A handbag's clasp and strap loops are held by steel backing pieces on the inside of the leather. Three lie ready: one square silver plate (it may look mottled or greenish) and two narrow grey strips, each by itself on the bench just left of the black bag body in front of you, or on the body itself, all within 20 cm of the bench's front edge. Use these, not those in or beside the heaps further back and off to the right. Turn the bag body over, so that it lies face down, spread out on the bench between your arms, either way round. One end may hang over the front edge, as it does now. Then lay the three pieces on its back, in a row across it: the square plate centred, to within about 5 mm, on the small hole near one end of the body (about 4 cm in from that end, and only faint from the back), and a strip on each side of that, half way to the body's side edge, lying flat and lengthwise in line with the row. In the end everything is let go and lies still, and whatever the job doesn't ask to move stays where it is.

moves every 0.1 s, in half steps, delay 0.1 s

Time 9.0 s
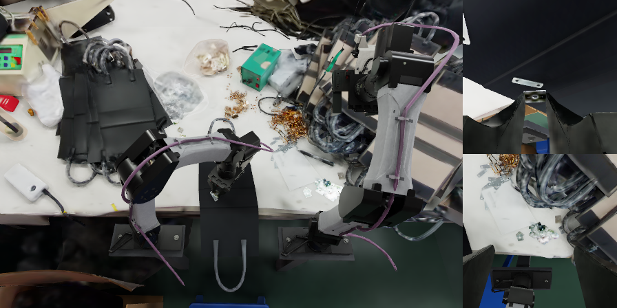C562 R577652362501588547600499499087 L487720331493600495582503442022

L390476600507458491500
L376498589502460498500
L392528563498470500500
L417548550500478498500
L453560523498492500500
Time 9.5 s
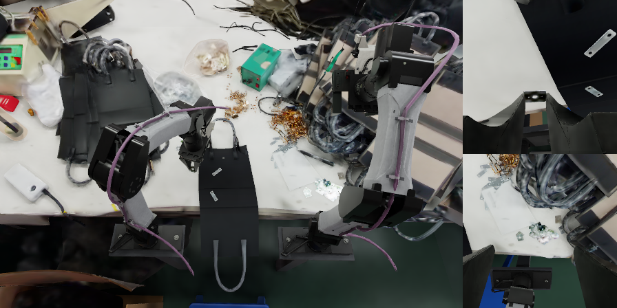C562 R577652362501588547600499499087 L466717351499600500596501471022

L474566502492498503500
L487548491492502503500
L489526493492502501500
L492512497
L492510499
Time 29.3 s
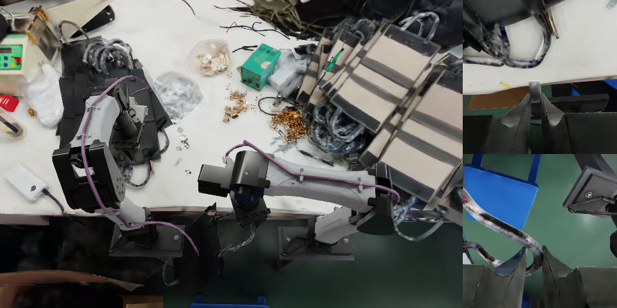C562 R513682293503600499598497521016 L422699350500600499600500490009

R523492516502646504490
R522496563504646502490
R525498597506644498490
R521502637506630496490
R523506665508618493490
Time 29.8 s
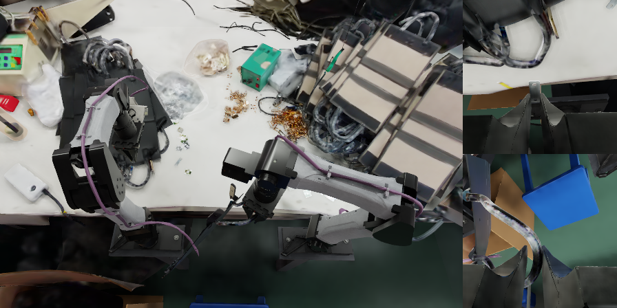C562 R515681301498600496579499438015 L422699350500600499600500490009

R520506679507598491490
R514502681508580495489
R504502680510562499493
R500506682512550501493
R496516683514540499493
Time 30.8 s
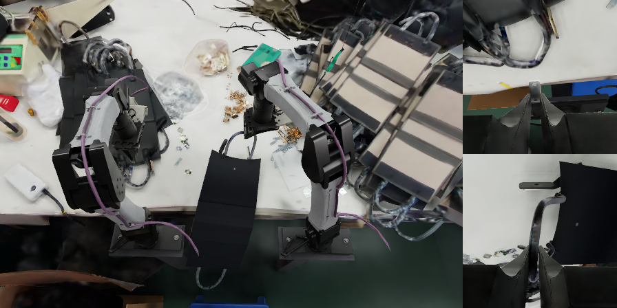C562 R512696370499600494509494401009 L422699350500600499600500490009

R503556606510514497492
R504546586510512497492
R508524560510508497492
R511512543510506495491
R516502531510506495490
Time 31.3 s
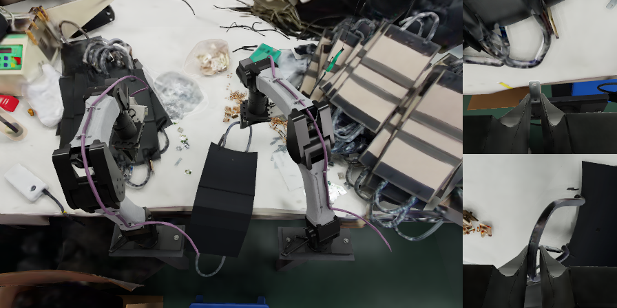C562 R510707385499600494503494400011 L422699350500600499600500490009

R516500527510506495490
R516500527510506495490
R516500527510504495490
R516500525508504495490
R515500517506502496490
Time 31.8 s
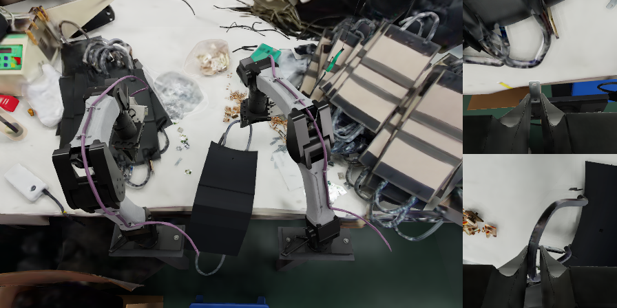C562 R510708387499600496501496400012 L422699350500600499600500490009

R511498509
R508498505
R506498506
R506498504
R504498500
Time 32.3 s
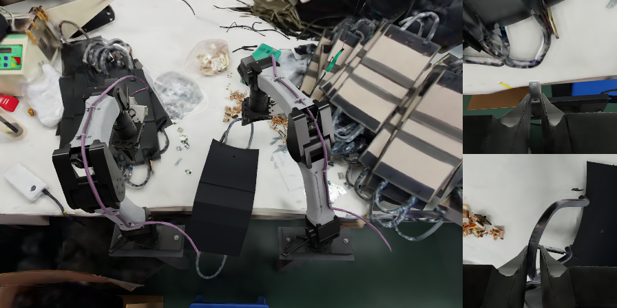C562 R511708389500600498500498400012 L422699350500600499600500490009

R500500496
R498500494
R498500494
R498500494
R498500494
R498500494
R498500494
R498498494
R498500494
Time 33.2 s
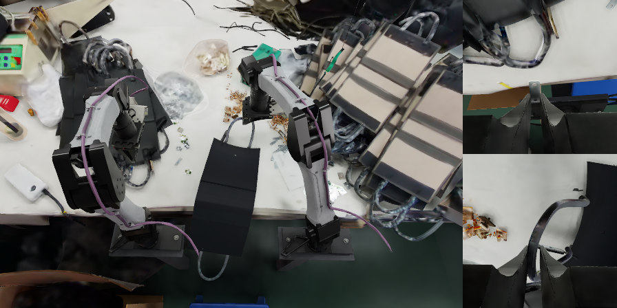C562 R512708390501600499500499400012 L422699350500600499600500490009

R498500494
R498500494
R495522512498502500490
R492546531
R493580547
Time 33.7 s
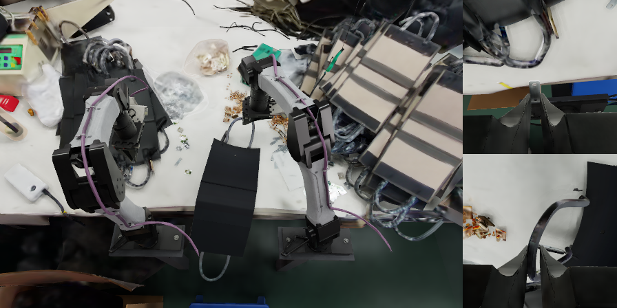C562 R512708390501600499501499400012 L422699350500600499600500490009

R496606556498506500490
R501606544496508500488
R506594528494506498487
R511564511494506496522
R516546507494506496521
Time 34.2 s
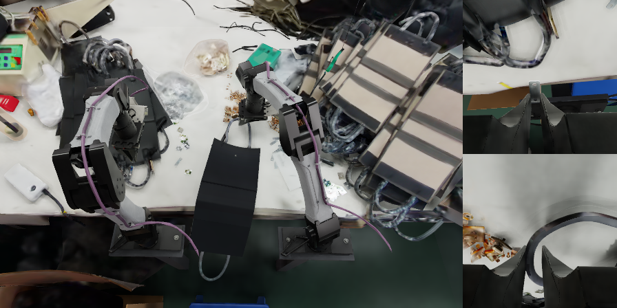C562 R509722399499600501501501400018 L422699350500600499600500490009

R518532503494506496517
R506512496494508500500
R500480496496508502500 L519502519502516502500
R500450496496508502500 L541502539502532502500
R520404497502494504500 L581504569504560506500
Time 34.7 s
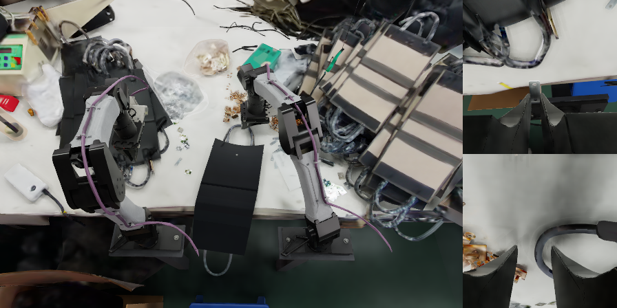C562 R512725399502600499502499400037 L423699351500600499599500488009

R538368499511478507500 L608510589505580508500
R568346493519456511500 L628516588505588510500
R586320494529440514500 L636518581507588512500
R597316477533428512500 L643520565507586512500
R601336455530420506500 L648522554509584511500
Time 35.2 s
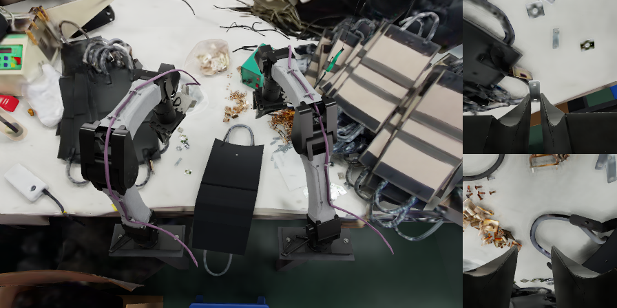C562 R525704400500600507523506403037 L449700368499600504580504440009

R600362433526414498500 L651524536509582511500
R599376419524412492500 L654526524509580511500
R598384409523410488500 L655528508509576511500
R598384405525408486500 L658530497511574511500
R595390395527408480500 L655532482511572509500
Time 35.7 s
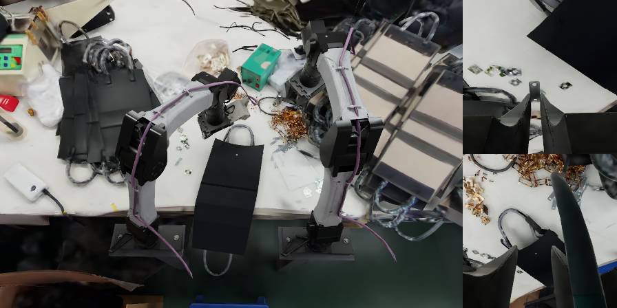C562 R551677390500597524567518428037 L482703372500599511537510408009

R591396392528406474500 L654534470511570509500
R579408386526408470500 L636538469509560509500
R571418389524410466500 L622542472509554509500
R554438402518422469500 L587548486505536510500
R539452417514432473500 L562552498503524510500
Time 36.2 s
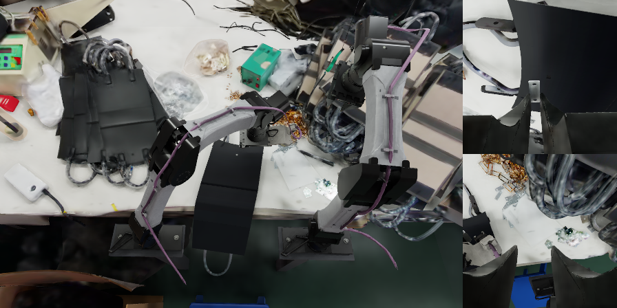C562 R572658372504591541595509469037 L510708366503599515499515401009

R512476447507452485500 L534540504503514508500
R492492472502468498500 L514528503503508508500
R479502485499482508500 L508516503504506506500
R475504490499490512500 L508512503504506504500
R475504490499494514500 L506514502502506504500
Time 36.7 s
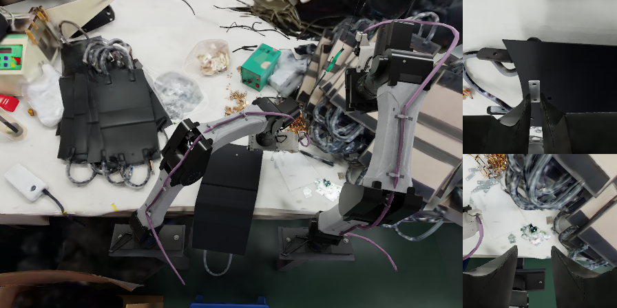C562 R580651363507588547600493497037 L517712366502599515491515402009

R475504490499496514500 L506516500502506504500
R477502491501498512500 L506516500502504504500
R484498495503500508500 L504512498
R490496495502502506500 L502508498
R494494496
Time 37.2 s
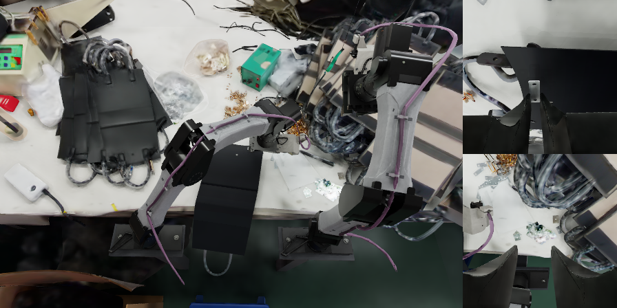C562 R577652362502589546600498500037 L517714366501599516488516402009

R496498498
hold
hold
hold
L491510491498502502500
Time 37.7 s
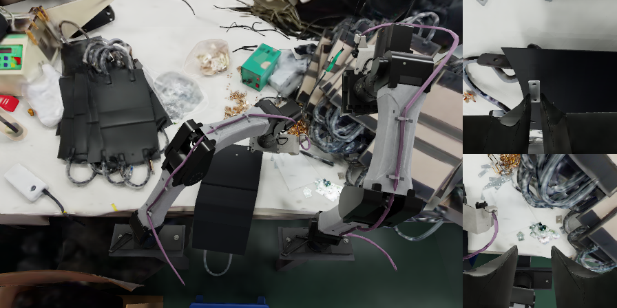C562 R576652362501588547600500499037 L518714366501599516488516402009

L485522483496504506500
L474530476495504508500
L472530472493506511500
L479514479494504506500
L485500489
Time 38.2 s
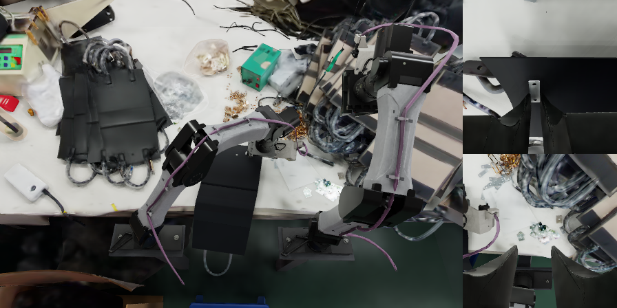C562 R576652361501588547600500499037 L516719364498599514485514402009

L489496493
L489496493
L489496493
L489494493
L494492494
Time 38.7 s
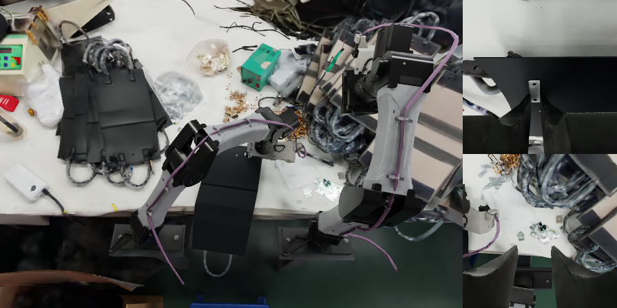C562 R576652361501588547600500499037 L515720363496599513484513402009

L498488496
L500486498
L500488498
L502490500
L500494500
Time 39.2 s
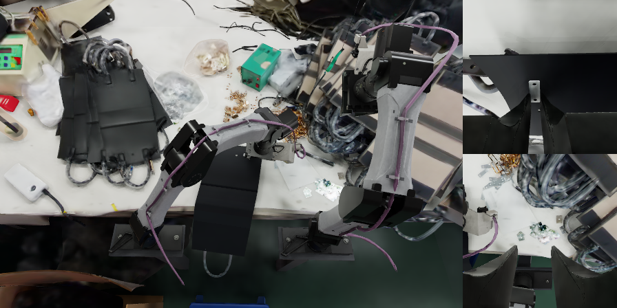C562 R576652361501588547600500499037 L514719363497599513484513402010

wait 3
L502500498
L504500498500502500500
L504500498
L504500498
L502500498500502500518
L502500498500502500518
L502500498500502500511
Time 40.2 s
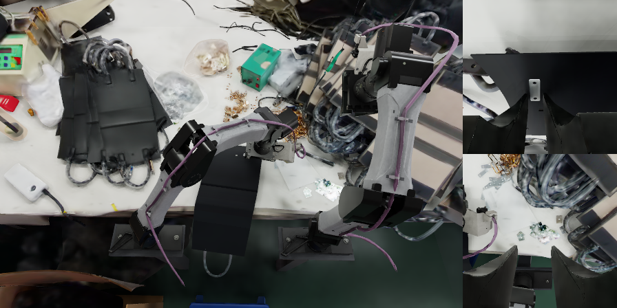C562 R576652361501588547600500499037 L514719363497599514484513402021

hold
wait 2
L502478496
L501456492
L465446488500468496500
L435444490501434488500
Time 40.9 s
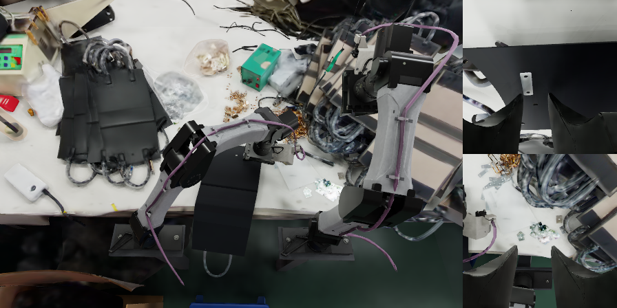C562 R576652361501588547600500499037 L513717361494599512483511402027

L391456481497398486508
L356478480491374489508
L346500476487362489505
L352510470489360487500
L362514469493360484500
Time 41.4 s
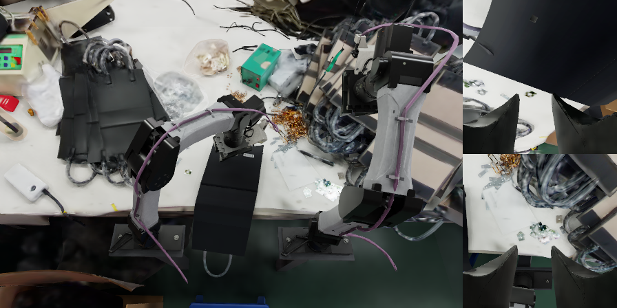C562 R576652361501588547600500499037 L491708357494600508537510407034

L364514471495360482500
L386536476495376484500
L406560480495394486500
L451572485493432492500
L479572487492462497500
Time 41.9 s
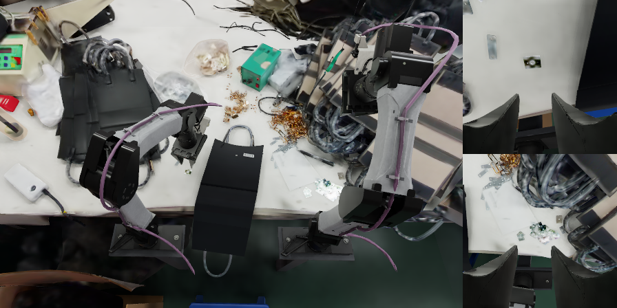C562 R576652361501588547600500499037 L461714352500600506595502469035

L500548494494480496500
L498532494492486499500
L496524494490488501500
L494522496490490501500
L494522496492492501500
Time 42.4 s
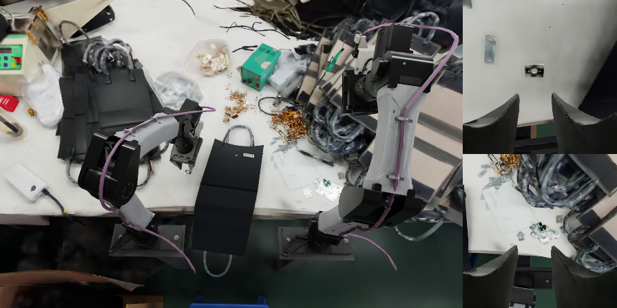C562 R576652361501588547600500499037 L460719351501600506598500478035

L494516498494494500500
L498508498496496500500
L498506498
hold
hold
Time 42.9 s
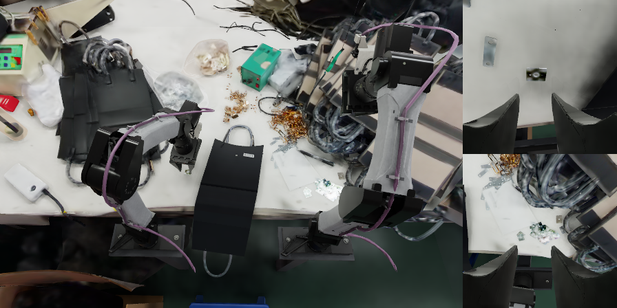C562 R576652361501588547600500499037 L460722350501600503598499481035

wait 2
L500518502496508502500
L502536504494518504500
L502540502492518505500
L502532500492516505500
L502524498496512502500
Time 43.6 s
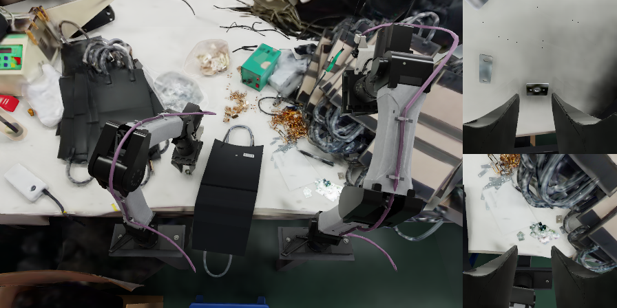C562 R576652361501588547600500499037 L460727351500600499598500478035

L502520500498510502500
L502522500496508502500
L502526500496506502500
L502526500496506502482
L504526500496508502482
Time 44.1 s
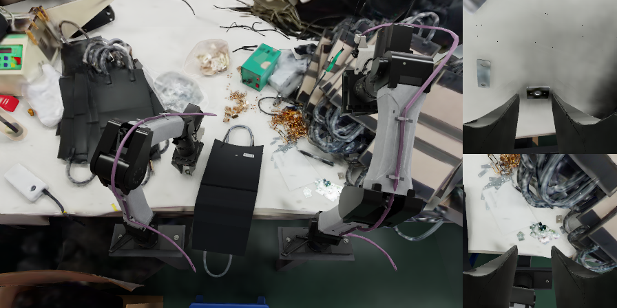C562 R576652361501588547600500499037 L460728351500600498597500477031

L502524498496508504489
L502524496494508504495
L500494496496506504495
L500462498496506504495
L518414505498506504505
L544370527508504499500
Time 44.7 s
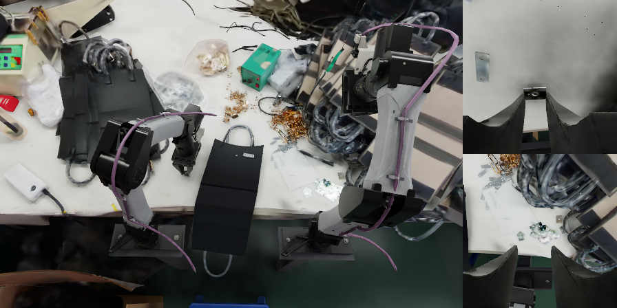C562 R576652361501588547600500499037 L459726349498600493597501477022

L604386557526500494500
L647418564534494494500
L668456557530488498500
L664486547522482503500
L641508543518478505500
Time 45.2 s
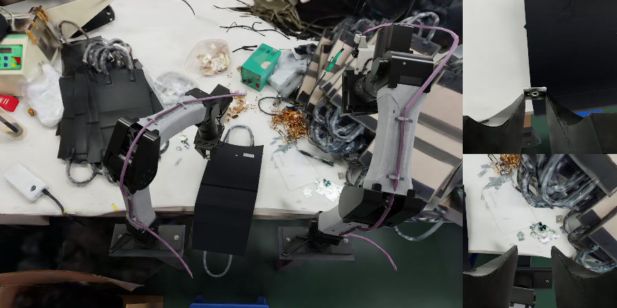C562 R576652361501588547600500499037 L483711358501600504597500475022

L625512542520480505500
L583522537518484505500
L546532529514488503500
L519518521510492503500
L511502515508496503500
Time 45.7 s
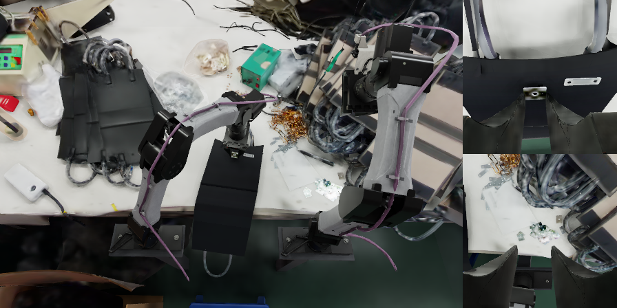C562 R576652361501588547600500499037 L502718363499600510599503484022

L507492512508500503500
L507490512508502503500
L507490512508502503500
L507490512508502501500
L507492510508502501500
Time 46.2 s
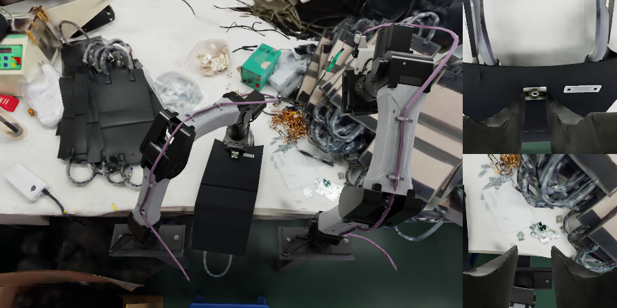C562 R576652361501588547600500499037 L502719364498599511599504486022

L506492504
L506494502
L506496502
L502496502
L502496502
